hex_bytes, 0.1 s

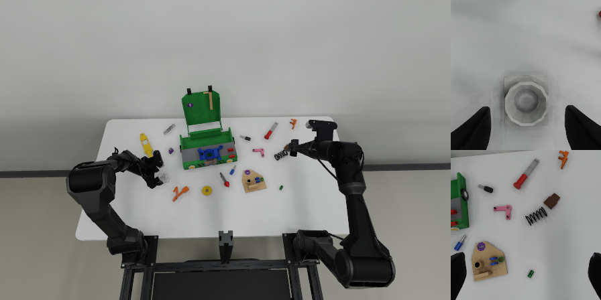R 277 683 406, -10 82 56, 99 12 0, 98. L -288 950 413, 31 94 12, 39 -1 -92, 57. Camera 991, 1 87 50, 100 -1 0

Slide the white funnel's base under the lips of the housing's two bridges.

8008008008008008000007FF7FB8268008008006AA
